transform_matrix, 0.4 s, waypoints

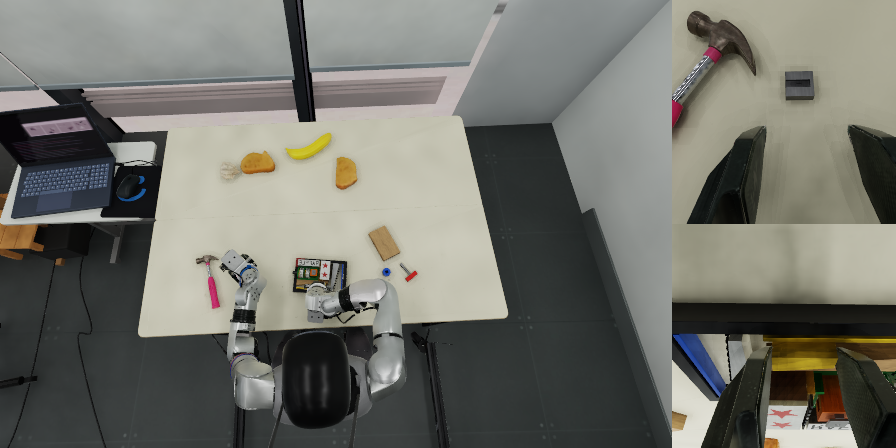R 254 5 24, 35 -5 -93, 15 99 0, 35. L 352 272 40, 55 52 -65, 69 -73 0, 47. Camera 68 -35 1104, 35 -2 -94, -7 -100 0
right matrix: -0.924 0.147 0.353 0.254 0.137 0.989 -0.052 0.005 -0.357 0.000 -0.934 0.024; gripper: 0.035
left matrix: 0.472 0.686 0.554 0.352 0.447 -0.728 0.520 0.272 0.760 0.002 -0.650 0.040; gripper: 0.047

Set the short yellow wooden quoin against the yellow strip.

right matrix: -0.923 0.153 0.354 0.254 0.140 0.988 -0.061 0.007 -0.360 -0.007 -0.933 0.024; gripper: 0.024
left matrix: 0.475 0.677 0.562 0.352 0.441 -0.736 0.513 0.272 0.761 0.004 -0.649 0.040; gripper: 0.048
